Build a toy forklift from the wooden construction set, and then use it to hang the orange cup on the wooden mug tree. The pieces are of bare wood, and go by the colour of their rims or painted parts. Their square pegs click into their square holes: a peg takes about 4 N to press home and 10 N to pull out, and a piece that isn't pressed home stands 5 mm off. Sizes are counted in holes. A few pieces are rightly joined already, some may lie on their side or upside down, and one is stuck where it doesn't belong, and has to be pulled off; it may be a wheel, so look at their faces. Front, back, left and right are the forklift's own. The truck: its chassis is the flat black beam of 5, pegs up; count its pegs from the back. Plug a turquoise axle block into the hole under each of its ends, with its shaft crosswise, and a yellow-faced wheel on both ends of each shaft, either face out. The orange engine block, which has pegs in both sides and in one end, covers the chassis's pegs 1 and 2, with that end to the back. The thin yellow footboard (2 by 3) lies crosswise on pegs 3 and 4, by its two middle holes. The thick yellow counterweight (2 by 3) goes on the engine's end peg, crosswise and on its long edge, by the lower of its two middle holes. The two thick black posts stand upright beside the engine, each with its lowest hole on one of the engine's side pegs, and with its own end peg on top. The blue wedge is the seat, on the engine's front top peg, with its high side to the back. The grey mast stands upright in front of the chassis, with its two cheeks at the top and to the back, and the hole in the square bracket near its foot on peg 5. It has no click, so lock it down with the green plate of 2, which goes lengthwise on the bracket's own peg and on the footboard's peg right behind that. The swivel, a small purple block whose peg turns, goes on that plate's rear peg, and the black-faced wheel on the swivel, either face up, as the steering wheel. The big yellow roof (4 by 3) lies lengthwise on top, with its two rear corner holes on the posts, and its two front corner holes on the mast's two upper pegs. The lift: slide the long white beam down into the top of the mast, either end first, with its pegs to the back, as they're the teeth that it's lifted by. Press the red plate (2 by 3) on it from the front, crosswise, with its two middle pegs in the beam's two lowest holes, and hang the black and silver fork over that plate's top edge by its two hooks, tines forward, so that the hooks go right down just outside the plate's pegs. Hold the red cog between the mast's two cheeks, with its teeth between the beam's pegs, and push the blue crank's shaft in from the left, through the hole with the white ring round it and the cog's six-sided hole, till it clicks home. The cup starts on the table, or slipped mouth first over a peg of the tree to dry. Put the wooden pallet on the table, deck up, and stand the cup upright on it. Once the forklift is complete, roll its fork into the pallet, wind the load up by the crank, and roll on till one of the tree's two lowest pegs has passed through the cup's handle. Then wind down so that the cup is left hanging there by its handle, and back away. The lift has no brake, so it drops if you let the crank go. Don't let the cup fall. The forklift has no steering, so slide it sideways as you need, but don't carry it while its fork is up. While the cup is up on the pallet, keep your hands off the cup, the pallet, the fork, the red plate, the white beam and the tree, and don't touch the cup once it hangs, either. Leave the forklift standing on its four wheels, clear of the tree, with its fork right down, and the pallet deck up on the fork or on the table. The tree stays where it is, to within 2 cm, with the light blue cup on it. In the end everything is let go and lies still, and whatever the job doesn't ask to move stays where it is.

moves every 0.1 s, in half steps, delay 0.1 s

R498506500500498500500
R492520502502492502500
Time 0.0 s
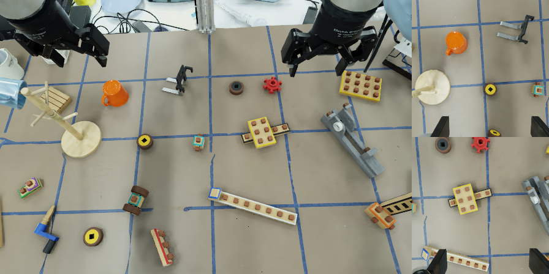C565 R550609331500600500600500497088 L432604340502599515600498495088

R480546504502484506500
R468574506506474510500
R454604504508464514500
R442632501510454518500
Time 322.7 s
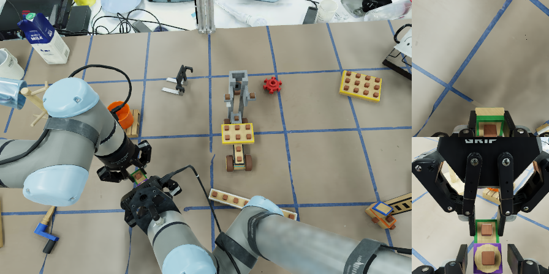C565 R453658291454562563581500558048 L448661297508599488581500559031

R496504506
R496504506
R496504506
R498504504
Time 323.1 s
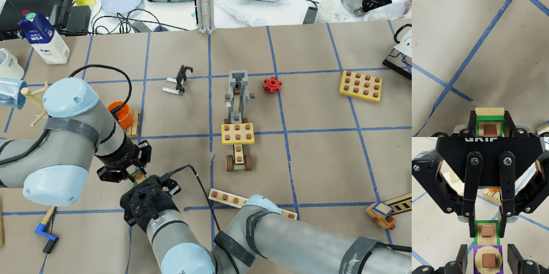C565 R452659291454562563581500558048 L448661297508599488581500559031

R498502502
hold
hold
hold
R500500502502500500460
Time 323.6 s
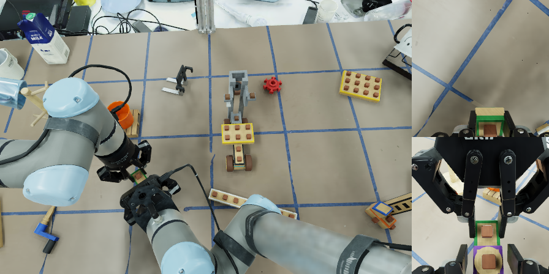C565 R452659292454562563581500558048 L448661297508599488581500559031

R500500500502500500460
R500500500500500500460
hold
R500500500500500500460
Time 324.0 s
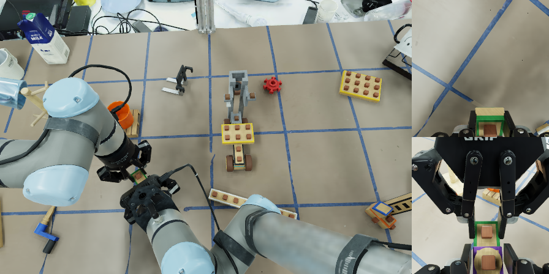C565 R452659292454562564581500558035 L448661297508599488581500559031

R500500500500500500470
R500500500500500500470
R500500500500500500470
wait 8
L500500500500500500518
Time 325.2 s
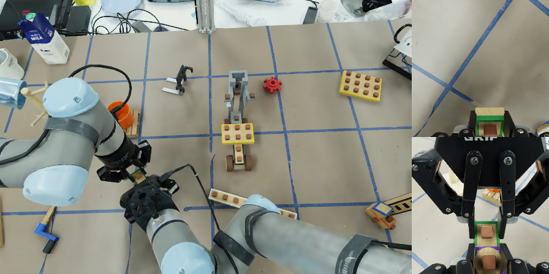C565 R452659292454562564581500558031 L448661297508599488581500559031

L500500500500500500518
L500500500500500500518
L500500500500500500518
L500500500500500500518
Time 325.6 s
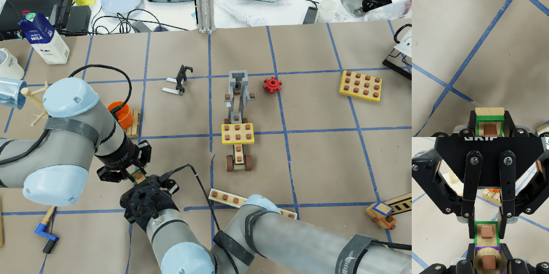C565 R452659292454562564581500558031 L448661297508599488581500559038

hold
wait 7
L498474504
L496450506
L494426508
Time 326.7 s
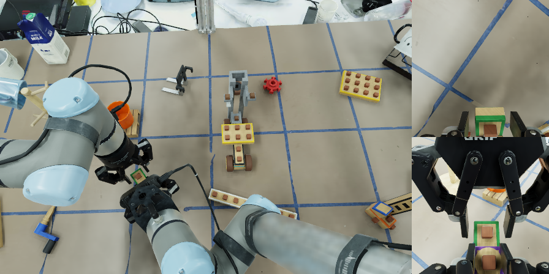C565 R452659292454562564581500558031 L448660297508599488581500559049

L492410510
L492428508
L494448506
L496470504
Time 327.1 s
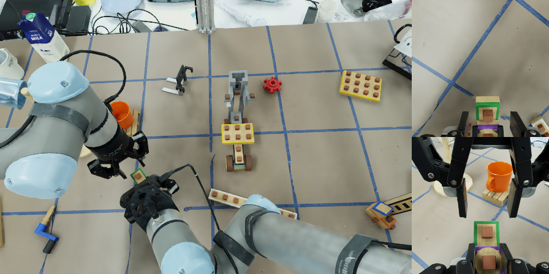C565 R452659292454562564581500558031 L447651298508599488581500558049

L498484502
L498492502
L500496502
L500498502
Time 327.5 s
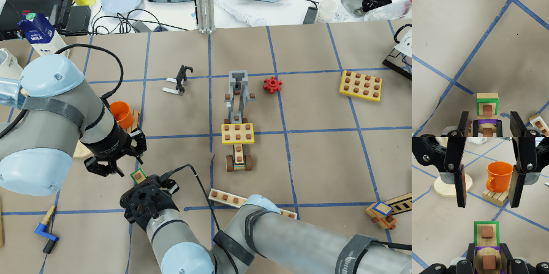C565 R452659292454562564581500558031 L447649298508599488581500559049

L500498500
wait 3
R522498518498504498490
R581494561490516494490
R659492608482532490490
R731488638472544486490
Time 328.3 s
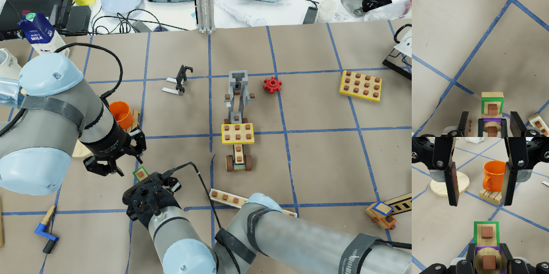C565 R455659295456563564583500557031 L447648298508599488581500559049

R701490614476538488490
R713492600474540490490
R679494572478534492490
R630496547484524496490
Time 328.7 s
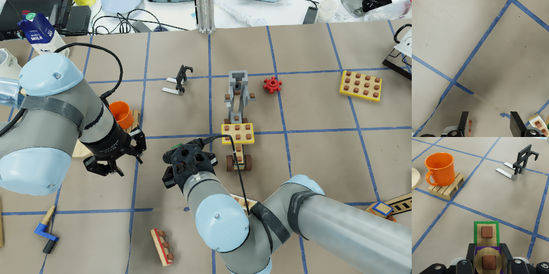C565 R480658309470572563591501542031 L447648298508599488581500559049

R584498527490516498490
R546498514496508498490
R522500506
R510498502
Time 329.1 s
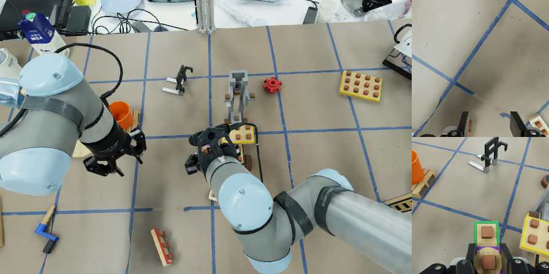C565 R492658314476575561594501534031 L447648298508599488581500559049

R506498502
hold
hold
hold
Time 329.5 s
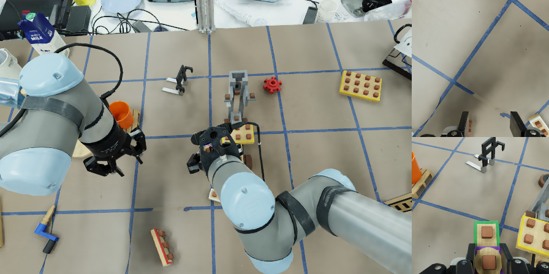C565 R494658314477575561594501534031 L447648298508599488581500559049

hold
R534512538492512498490
R621538615478538494490
R716562682464562490490
R700558664468558492490
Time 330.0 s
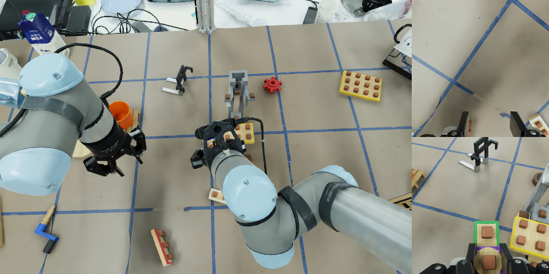C565 R499659319481578560596501529031 L447648298508599488581500559049

R657544620474544494490
R643538595478538496490
R597524561486526498490
R566518541490518498490
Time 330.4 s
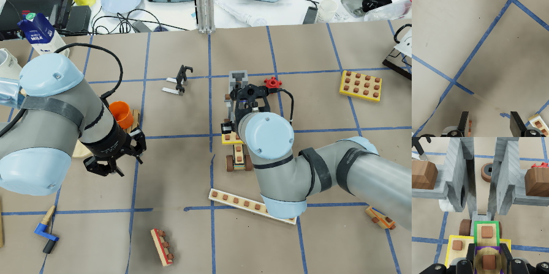C565 R520665336496585553600500508031 L447648298508599488581500559049

R538510524494510500490
R518506512496506500490
R508504506
R502504502
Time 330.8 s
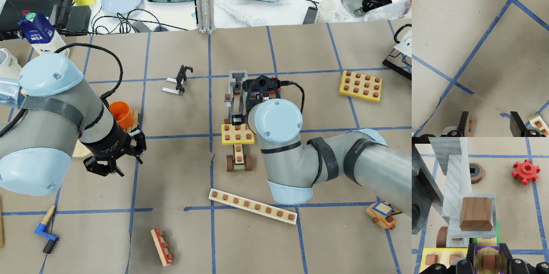C565 R527666340499587550600500502031 L447648298508599488581500559049

hold
hold
hold
hold
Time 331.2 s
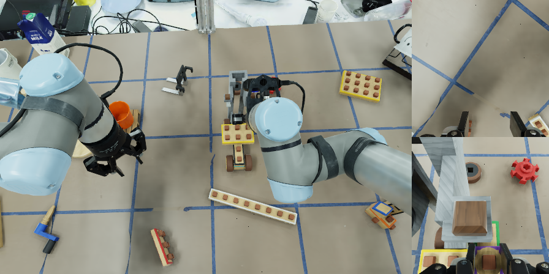C565 R527667340500587550600500501031 L447648298508599488581500559049

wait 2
R492498500
R484498500
R476500500
R472500500
R470500500
R468500500
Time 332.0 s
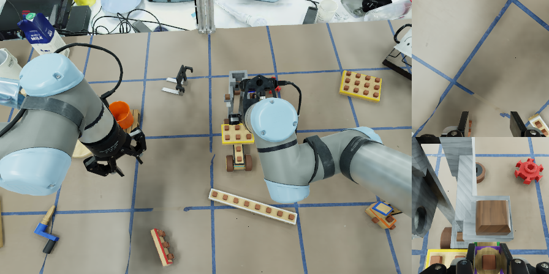C565 R524667340499587550600500501031 L447648298508599488581500559049

R468500500502500500490
R468500500
R470502500
R470500500
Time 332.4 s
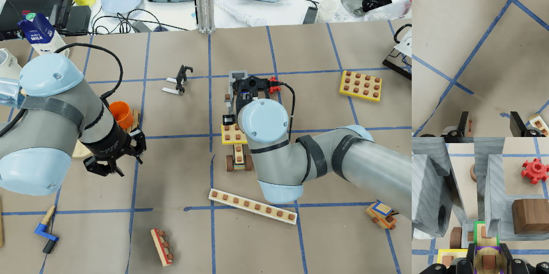C565 R520667340499587550600500502031 L447648298508599488581500559049

R472500500
R474500500
R482500500
R488502500
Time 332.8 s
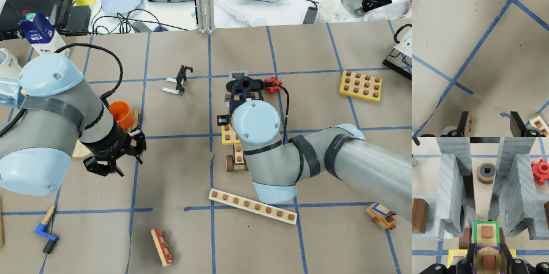C565 R517667340499586550600500502031 L447648298508599488581500559049

R494504500
R498508500
R500508500
R500508502
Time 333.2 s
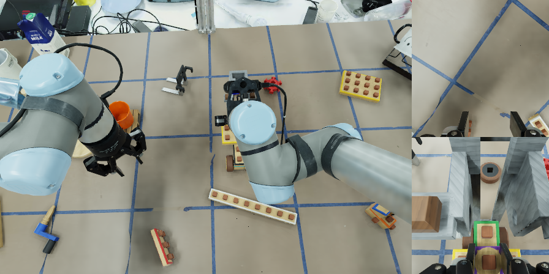C565 R516667340499586550600500502031 L447648298508599488581500559049

R502510500
R502510500
R502512500
R502510500
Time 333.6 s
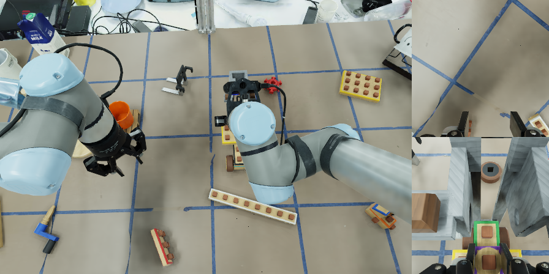C565 R516668340499586551600500502031 L447648298508599488581500559049

R502510500
R502510500
R502512498
R502512498
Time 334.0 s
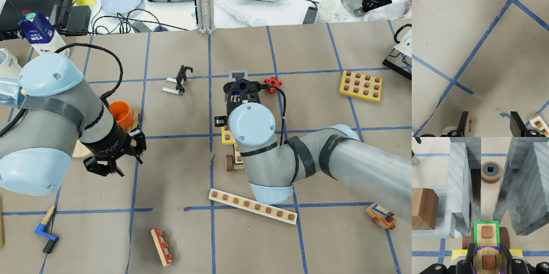C565 R516669341499586551600500502031 L447648298508599488581500559049

R502514496
R502516496
R500500500500500500490
hold
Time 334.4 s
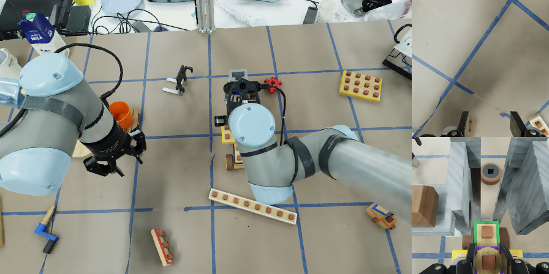C565 R516669341499586552600500501031 L447648298508599488581500559049

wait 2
R500496500
R500492500
R500492500
R500492500
R500492500
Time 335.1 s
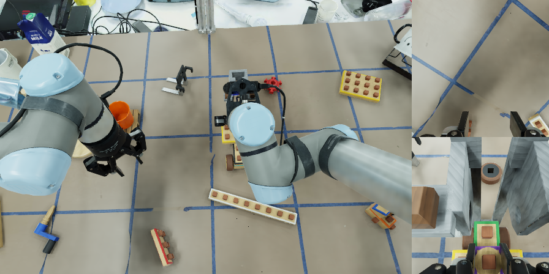C565 R516669341499586551600500501031 L447648298508599488581500559049

R500494500
R500496500
hold
hold
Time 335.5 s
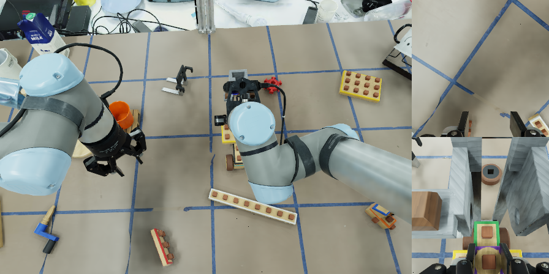C565 R516668341499586551600500501031 L447648298508599488581500559049

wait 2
R502500498498500500490
R504500496496500498490
R504502496
R504506498
R502508500
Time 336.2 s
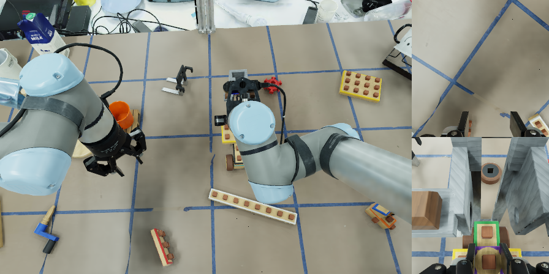C565 R516668341499586551600500501031 L447648298508599488581500559049

R502508500
R502510500
R502512500
R502514500
R502514500
